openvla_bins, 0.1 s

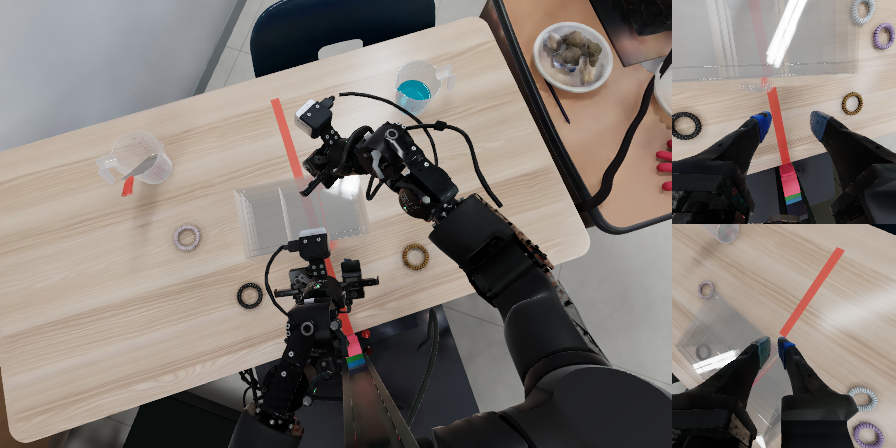R -47 -108 668, -58 -5 81, 60 -70 38, 8. L -7 74 664, 11 -29 95, 98 -14 -15, 45. Camera 768, 0 -21 -98

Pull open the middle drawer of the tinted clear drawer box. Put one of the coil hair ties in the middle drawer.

134 128 129 128 131 127 24 127 129 127 126 128 126 131
